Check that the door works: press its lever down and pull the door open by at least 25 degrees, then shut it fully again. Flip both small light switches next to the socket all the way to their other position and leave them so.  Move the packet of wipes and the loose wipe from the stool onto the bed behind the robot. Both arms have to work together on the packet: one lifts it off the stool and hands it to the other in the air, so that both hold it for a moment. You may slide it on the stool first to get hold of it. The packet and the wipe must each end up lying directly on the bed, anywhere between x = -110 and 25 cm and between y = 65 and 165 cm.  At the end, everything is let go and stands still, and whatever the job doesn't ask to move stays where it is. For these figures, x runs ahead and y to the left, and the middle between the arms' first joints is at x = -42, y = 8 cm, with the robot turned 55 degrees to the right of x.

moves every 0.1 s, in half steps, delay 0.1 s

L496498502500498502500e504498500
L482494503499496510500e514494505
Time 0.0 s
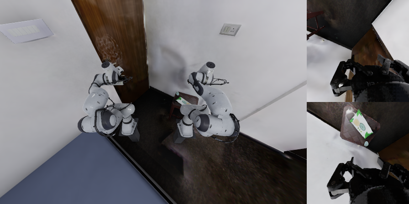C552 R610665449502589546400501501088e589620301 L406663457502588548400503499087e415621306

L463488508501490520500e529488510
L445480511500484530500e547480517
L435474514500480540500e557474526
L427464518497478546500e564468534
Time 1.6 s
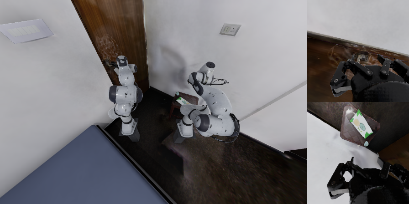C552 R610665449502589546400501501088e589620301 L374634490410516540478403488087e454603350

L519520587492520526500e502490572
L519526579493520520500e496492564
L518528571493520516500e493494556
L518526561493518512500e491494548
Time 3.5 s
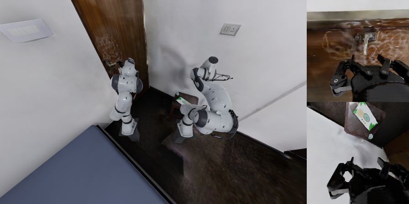C552 R619649458511584554401505512088e586614307 L381643516420500560500400500087e453600371

R581342583525526488500e481446579
R583332589527528488500e485446587
R585328589529526488500e490448596
R583330587529526488500e498454598
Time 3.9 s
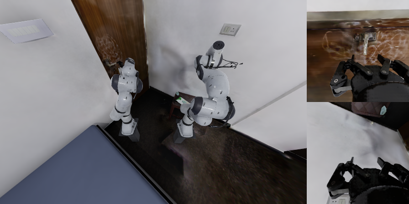C552 R636615475529570566406509533088e582604323 L381643516420500560500400500087e453600371

R581336583531524488500e506460597
R575344577531520490500e514468595
R570360568529518492500e519474589
R567374558527516492500e523480582
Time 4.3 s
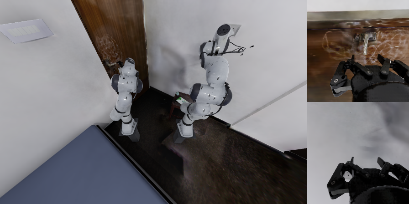C552 R652581491545550574413506549088e584596342 L381643516420500560500400500087e453600371

R557394550522512493500e524486572
R548416537518508495500e523492557
R535438524514506497500e518496541
R517464515508504498500e511498523
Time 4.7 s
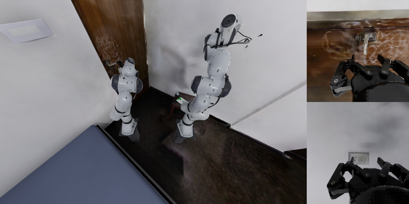C552 R664561500553536577418501557088e588594355 L381643516420500560500400500087e453600371

R506490506e503500510
hold
hold
hold
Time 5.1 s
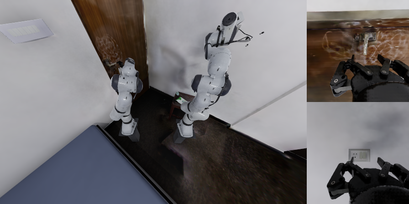C552 R665558502554534577418500558088e589594358 L381643516420500560500400500087e452600371

hold
L475496516498500502480
L452492533498500502480
L452494533498500500483
L456494533498500500474
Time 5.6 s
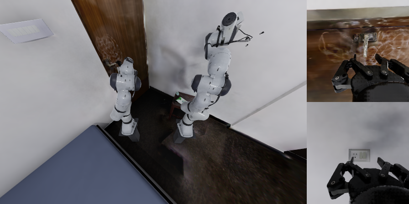C552 R665558502554534577418500558088e589594358 L373642521420501560500400501067e447599376

L460490534500502502481
L462494528500500502483
L471500518498500500485
L493498510498500502491
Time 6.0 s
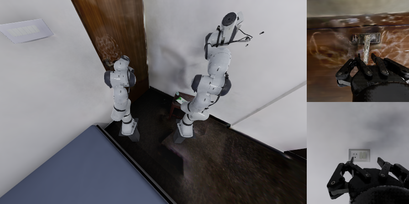C552 R665558502554534577418500558088e589594358 L366641526420500560500400501047e438597381

L502498506500500502460
L496502502500500500461
L498502500500500500464
L502500500500500500474
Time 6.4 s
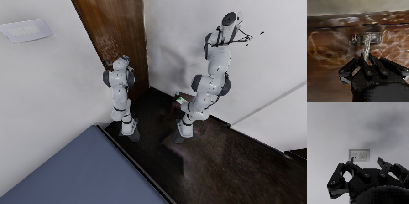C552 R665558502554534577418500558088e589594358 L366641527420500560501400501022e436596382

L502500498498500500481
L502500498498500500481
L502500498498500500481
hold
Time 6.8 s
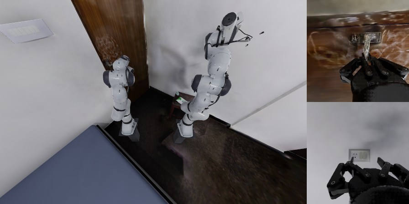C552 R665558502554534577418500558088e589594358 L366641527420500560501400502018e436596382

hold
hold
hold
L502508498489500509490
L500518498479500517490
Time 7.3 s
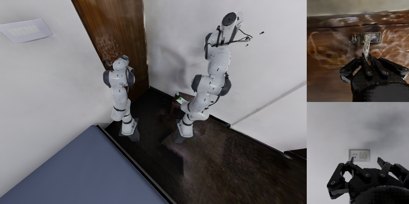C552 R665558502554534577418500558088e589594358 L366641527420500560502400504018e436596382

L500522496475500520490
L498524496475500520490
L498524494475500518490
L496524494475500518490
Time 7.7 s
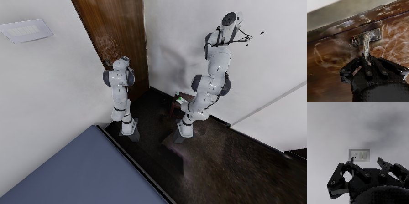C552 R665558502554534577418500558088e589594358 L365645526420500561518405524018e436596383

L494524494475500518490
L492524494475500518490
L493524492475498518490
L493522492475498518490
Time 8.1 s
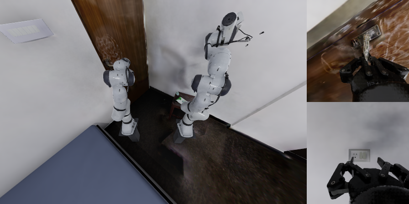C552 R665558502554534577418500558088e589594358 L365648525420500560530413539018e437597383

L509516483485496511490
L527510478496494502490
L550508465500490498490
L563508458500488498490
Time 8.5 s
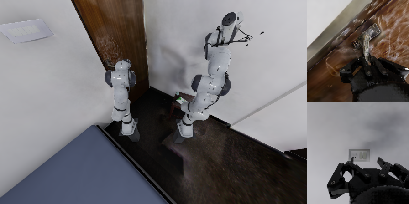C552 R665558502554534577418500558088e589594358 L368650522418500558534419548018e441598382

L558508462498490500490
L556508463498490500490
L556508467498490498490
L556508467500488498490
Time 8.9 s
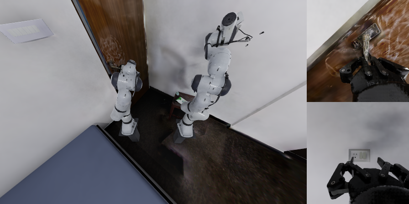C552 R665558502554534577418500558088e589594358 L380650515414499552531419550018e452600375

L560508468500488498490
L562508468500488498490
L558508470498490498490
L560508472498488498490
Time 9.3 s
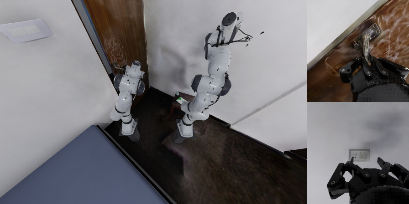C552 R665558502554534577418500558088e589594358 L393650508411499545527419552018e457602370

L560508472500488498490
L558508474500488500490
L560508476498488500490
L562508476500486498490
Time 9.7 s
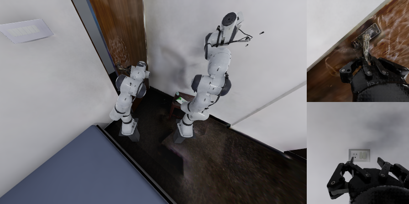C552 R665558502554534577418500558088e589594358 L406650503408499538523419554018e460604368

L559508478500488498490
L561508478500488498490
L563508480500488498490
L561508480500486498490
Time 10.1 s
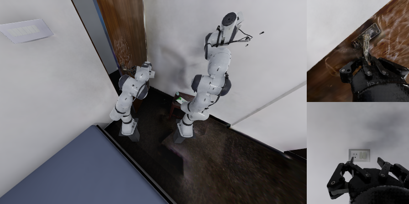C552 R665558502554534577418500558088e589594358 L419650499405499531519419556018e464606368

L563508482500486498490
L561508484500486498490
L557508485500488498490
L535508490498492498490
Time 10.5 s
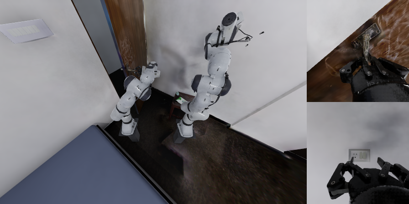C552 R665558502554534577418500558088e589594358 L433650496403499523514419557018e470611370

L527508492500492498490
L520508493500492498490
L522508493500492498490
L526508494500494498490
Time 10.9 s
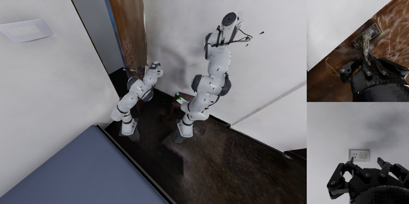C552 R665558502554534577418500558088e589594358 L439650495402499519512419558018e474615372

L524508493
L516508495
L512508495500496500490
L510508495
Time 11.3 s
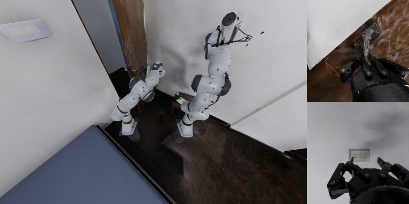C552 R665558502554534577418500558088e589594358 L444650494402499518511419558018e477617373

L512508495500494498490
L512508495
L508508496
L500508496
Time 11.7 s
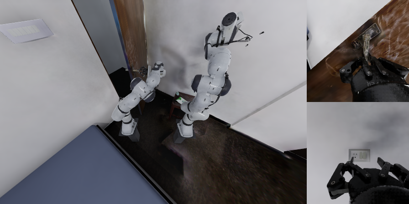C552 R665558502554534577418500558088e589594358 L446650494401499516510419558018e478618374

L498508498
L496508498
L496508498
L496508498
L498508498
L498506498
L498506498
L500506498
L500506498
L500506498
L498506498
L470506502500504498490
L439506506500508498490
L429508508500510498490
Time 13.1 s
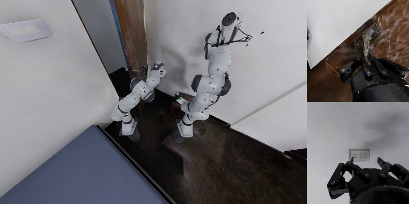C552 R665558502554534577418500558088e589594358 L443650494402499518511419558018e476616373

L423506509500510498490
L431506512500512500490
L437506512500514500490
L461504508500510500490
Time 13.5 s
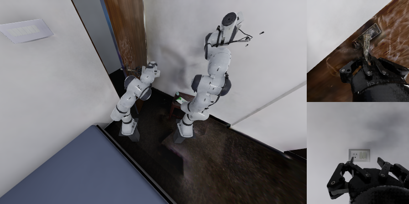C552 R665558502554534577418500558088e589594358 L429650496403499523514419557018e469610371

L455504509500508498490
L447504513500510498490
L431504518500514500490
L445504513500508500490
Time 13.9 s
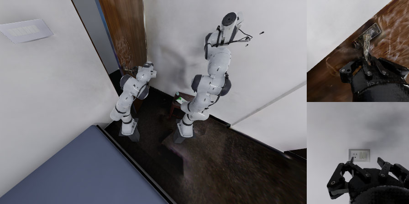C552 R665558502554534577418500558088e589594358 L420650499405500530518419556018e464606369

L447504515500508500490
L451504515500510498490
L441504518498514500490
L451504515498510500490
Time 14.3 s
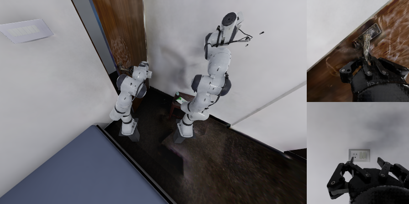C552 R665558502554534577418500558088e589594358 L409650502407500536521419555018e460604368

L447504519500508500490
L447504521500510500490
L436504524500512500490
L451504519498508500490
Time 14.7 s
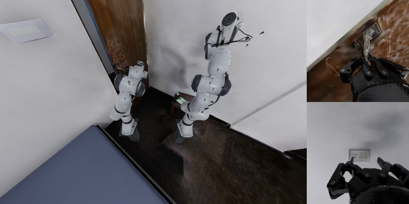C552 R665558502554534577418500558088e589594358 L398650506409499542525419553018e457602369

L451504521498508500490
L450504523500510500490
L438504530500514500490
L450504523498508500490
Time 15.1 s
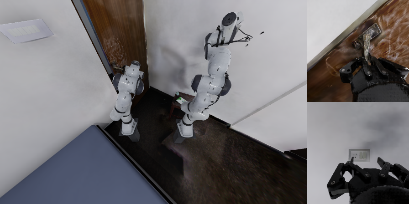C552 R665558502554534577418500558088e589594358 L388650510412499548528419551018e454601372

L448504525498508498490
L450504525500510500490
L440504532500512502490
L452504525498508500490
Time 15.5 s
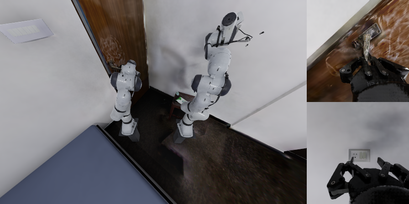C552 R665558502554534577418500558088e589594358 L376650517416499554532419549018e448599377

L452504527498508498490
L454504527498510500490
L456504525500510502490
L458504525498506500490
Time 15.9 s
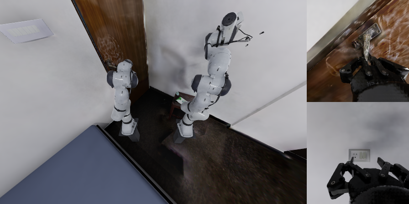C552 R665558502554534577418500558088e589594358 L369650521419500558534419547018e442598381

L477504513
L490504503
L500496502510502493490
L504490506521502485490
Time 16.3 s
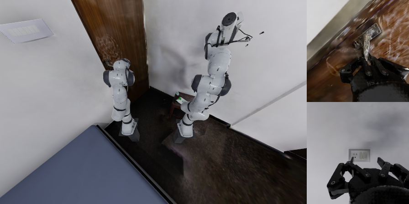C552 R665558502554534577418500558088e589594358 L364650524420500560534418546018e436596383

L504488508525502482490
L502486506525500482490
L502486506523500481490
L502486506523500481490
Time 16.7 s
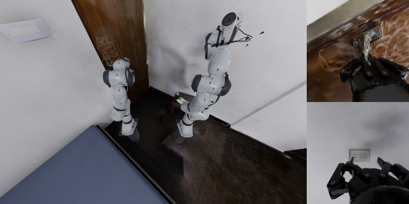C552 R665558502554534577418500558088e589594358 L365646526420500560522407529018e436596383

L502484504525502480490
L500484504525502480490
L500484502523502481490
L500484500523500481490
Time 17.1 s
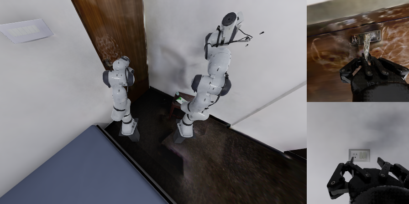C552 R665558502554534577418500558088e589593358 L366642527420500560507401509018e436596382

R512506527500500500460 L500492500513500489521
R523512552500500500460 L500500500502502498521
R528512560500500500460 L500500500500502502521
R521506545502500500460 L515496489500500502539
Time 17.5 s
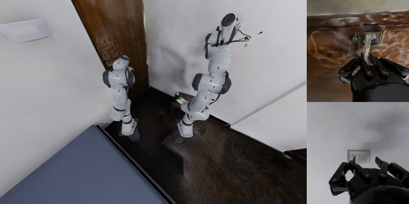C552 R668560508554535577418500558071e592593362 L366641527420501560500400501031e437596381

R511500525500500500460 L527494480500500502530
R509502523500500498460 L534494476500500502526
R511504523500502500460 L523496479500500502520
R509502519500502500461 L511500485498500500511
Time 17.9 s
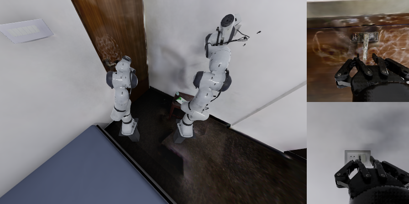C552 R671561514554534577418500558034e595594368 L371641523420500560501400501059e443597378

R505498514500500500470 L509498489
R505500510500500500479 L513494491
R507502512500500500488 L513496491
R505502512 L511496491
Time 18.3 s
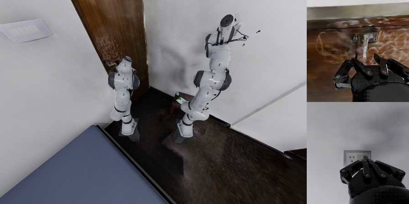C552 R672562516554534577418500558001e597594370 L374641521420501560500400501066e446598376

R505500512 L509496491
R503500510 L506496494
R502498506 L502496498
hold
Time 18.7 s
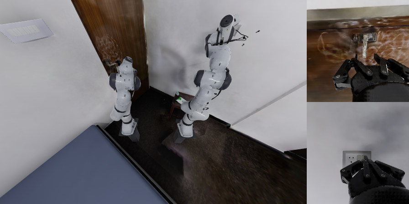C552 R673562518554534577418500558000e598594372 L376641519420501560500400501066e448599374

L498496500
hold
hold
hold
hold
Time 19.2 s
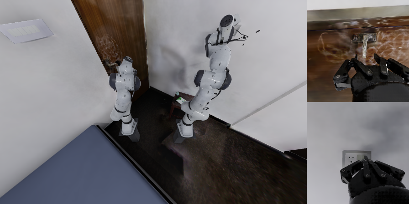C552 R673562518554534577418500558000e598594372 L375641519420501560501400502066e448599374

hold
hold
R509504513
R517508521
R520510527
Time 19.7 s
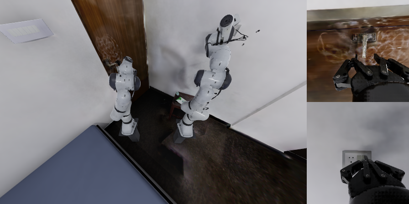C552 R674562519554534577419500558000e598594373 L375641519420500560501400502066e448599374

R515504521
R505500510
R504498506
R505500508
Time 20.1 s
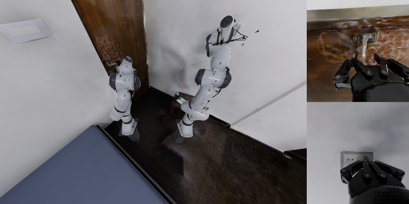C552 R676564523554534577419500558000e601595377 L375641519420500560501400502066e448599374

R507500508
R505500508
R502498506
R502498504
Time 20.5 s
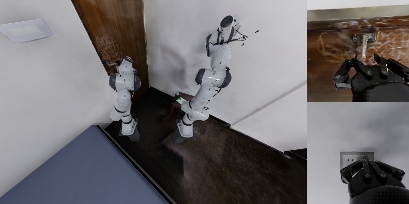C552 R678564525554534577419500558000e602596379 L375641519420500560501400502066e448599374

R502500504
R504500504
R504500506
R504500506
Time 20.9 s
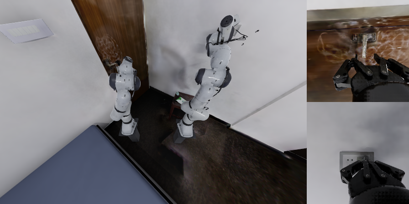C552 R678564525555534576419500558000e603596379 L375641519420500560501400502066e448599374

R505500508
R505500508
R505500508
R505500508
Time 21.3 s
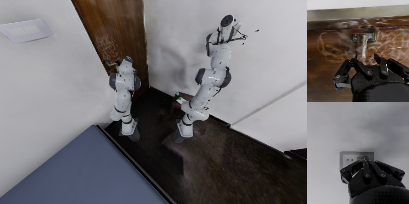C552 R678564525555535576419500558000e603596379 L375641519420500560501400502066e448599374

R505500508
R505500508
R505500508
R505500508
R505500508
R505500508
R505500508
R505500508
R505500508
R505500508
R498500496
R489500485
R501500478
R513500477
R525502486
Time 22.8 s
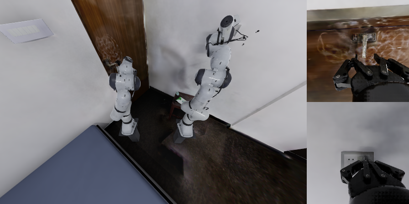C552 R679563521555534576419500559000e601595377 L375641519420500560501400502066e448599374

R519504491
R510502493
R506498492
R504500498
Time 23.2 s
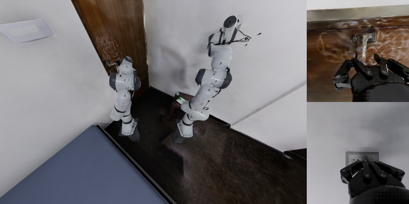C552 R682564520555534576419500558000e602595377 L375641519420500560501400502066e448599374

R504500504
R506500506
R504500506
R502500504
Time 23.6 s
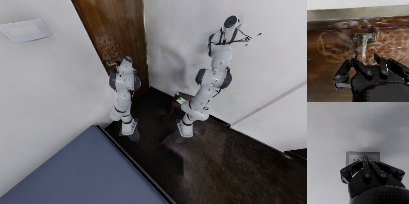C552 R683564521555534576419500558000e602595377 L375641519420500560501400502066e448599374

R502500504
R504500506
R504498506
R502498506
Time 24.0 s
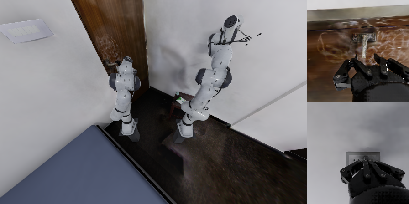C552 R683564521555534576419500558000e603595378 L375641519420500560501400502066e448599374

R502498506
R504498506
R504498506
R502498506
R502498506
R502498506
R504498506
R504498506
R502498506
R502498506
R504498506
R504498506
R483494485500498498538
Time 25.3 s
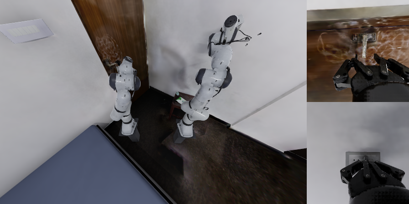C552 R683564521555535576419500558000e602595377 L375641519420500560501400502066e448599374

R462488462500498498538
R455492453500500500536
R451488455500500502540
R456488467500500502540
